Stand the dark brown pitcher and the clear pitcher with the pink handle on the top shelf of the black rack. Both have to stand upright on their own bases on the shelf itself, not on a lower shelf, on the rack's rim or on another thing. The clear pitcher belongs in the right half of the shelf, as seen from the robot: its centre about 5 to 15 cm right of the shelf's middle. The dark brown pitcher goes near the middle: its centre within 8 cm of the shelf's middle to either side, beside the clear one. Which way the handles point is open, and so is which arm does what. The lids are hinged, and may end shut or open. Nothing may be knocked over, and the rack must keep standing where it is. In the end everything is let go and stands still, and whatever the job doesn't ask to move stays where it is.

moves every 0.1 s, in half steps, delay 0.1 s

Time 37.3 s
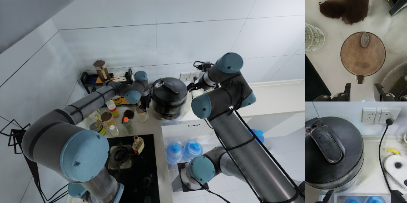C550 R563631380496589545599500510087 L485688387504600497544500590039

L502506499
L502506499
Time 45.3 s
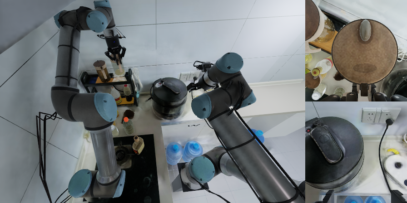C550 R563631380496589545599500510087 L441614429503600496587499550019

hold
hold
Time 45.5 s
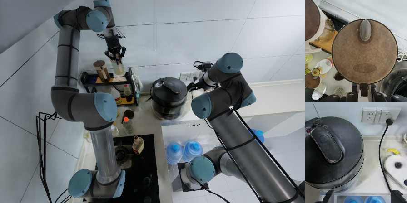C550 R563631380496589545599500510087 L441613429503600496587499550019

hold
hold
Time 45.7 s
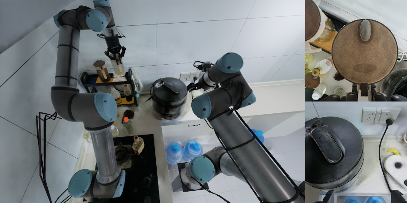C550 R563631380496589545599500510087 L441614430503600496587499550019

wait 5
L500512500
L499524498
L499540498
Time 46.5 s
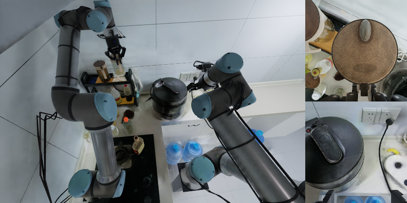C550 R563631380496589545599500510087 L441614430503600496587500550019

L500552497
L500558497
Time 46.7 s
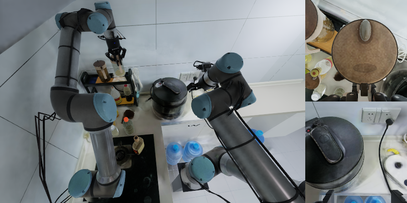C550 R563631380496589545599500510087 L441617430503600496587500550019

L500562497
L500556497
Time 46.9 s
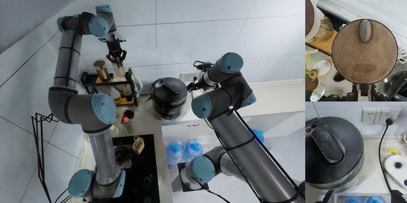C550 R563631380496589545599500510087 L441621430503600496587500550019

L500548497
L500538497
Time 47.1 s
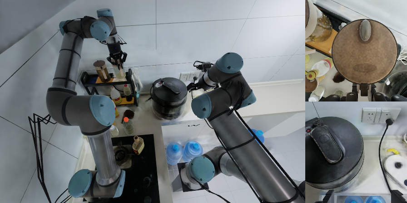C550 R563631380496589545599500510087 L441625430503600496587500550019

L499528498
L499520498
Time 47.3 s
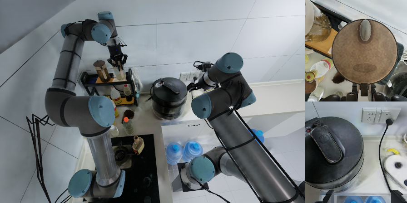C550 R563631380496589545599500510087 L441627430503600496587500550019

L499514498
L500508500
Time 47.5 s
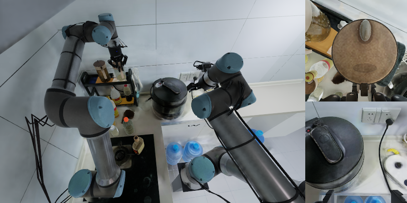C550 R563631380496589545599500510087 L441629430503600496587500550019

L500502500
hold
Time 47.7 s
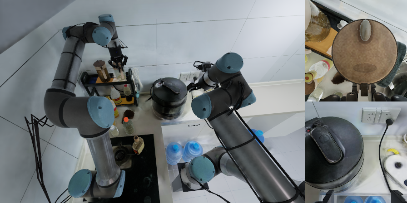C550 R563631380496589545599500510087 L441629430503600496587500550019

hold
hold
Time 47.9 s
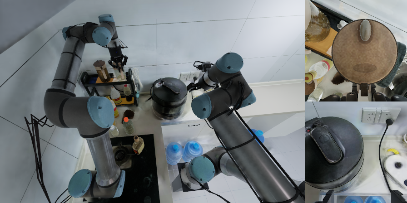C550 R563631380496589545599500510087 L441629430503600496587499550019

L499500498500500500530
L500502500500500500530
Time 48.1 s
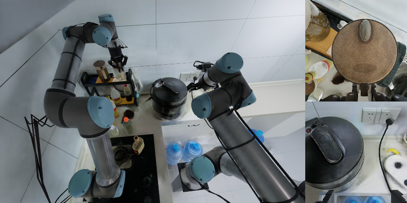C550 R563631380496589545599500510087 L441629430503600496587499550019

L500502500500500500530
L500502500500500500530
